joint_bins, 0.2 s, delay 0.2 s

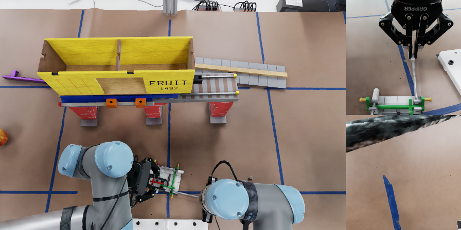R joints 7 -69 113 -90 94 -172, 182 -131 27, 0 0 -100, -98 22 0, 8. L joints -16 -130 -96 46 -246 -171, 228 13 43, -16 -69 -71, -97 22 0, 26. Camera 188 -17 806, 35 -1 -94, -1 -100 1

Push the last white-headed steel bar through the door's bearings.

128 129 128 128 128 128 0 128 128 128 128 128 128 2
